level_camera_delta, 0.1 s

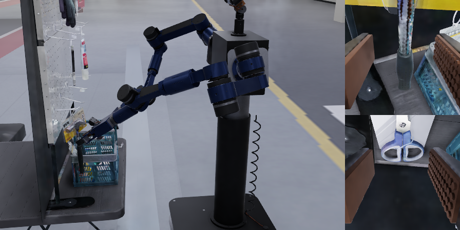R -391 837 1965, -67 72 -16, 24 1 -97, 42. L -360 642 1477, -76 57 31, 29 -13 95, 46. Base. Camera 919, 0 34 94, 100 0 0

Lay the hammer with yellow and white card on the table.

R500500500500500500501 L497502501500500500499 B500500500
